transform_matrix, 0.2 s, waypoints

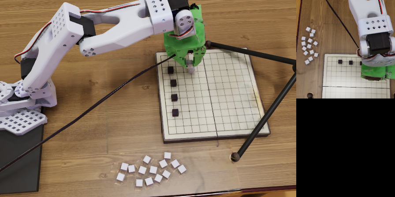R 299 43 59, 23 4 -97, -97 13 -22, 10. Camera 190 -262 526, 4 45 -89, 100 -8 0
matrix: -0.115 -0.967 0.227 0.299 -0.991 0.126 0.036 0.043 -0.063 -0.221 -0.973 0.059; gripper: 0.010

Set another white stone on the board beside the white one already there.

matrix: -0.087 -0.970 0.228 0.302 -0.995 0.096 0.027 0.029 -0.048 -0.225 -0.973 0.053; gripper: 0.000
